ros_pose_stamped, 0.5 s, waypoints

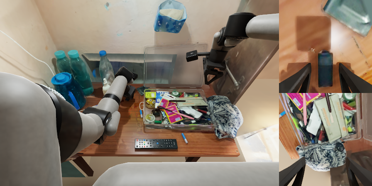R 526 -233 242, 0 0 -100, 96 -26 0, 62. L 630 119 14, 29 -19 -94, -53 -85 1, 42. Base. Camera 65 61 619, 70 -1 -72, -1 -100 0
right_pose: {position: {x: 0.5257, y: -0.2332, z: 0.2422}, orientation: {x: -0.795, y: -0.607, z: 0.000, w: 0.002}}
right_gripper: {position: 0.0621}
left_pose: {position: {x: 0.6304, y: 0.1192, z: 0.0135}, orientation: {x: 0.947, y: -0.268, z: 0.166, w: 0.054}}
left_gripper: {position: 0.0421}
base: {forward: 0.0000, left: 0.0000, turn_left: 0.000}

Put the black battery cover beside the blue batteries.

right_pose: {position: {x: 0.5256, y: -0.2331, z: 0.2420}, orientation: {x: -0.795, y: -0.607, z: 0.000, w: 0.002}}
left_pose: {position: {x: 0.6318, y: 0.1181, z: 0.0136}, orientation: {x: 0.946, y: -0.269, z: 0.172, w: 0.055}}
left_gripper: {position: 0.0000}
base: {forward: 0.0001, left: 0.0000, turn_left: -0.001}
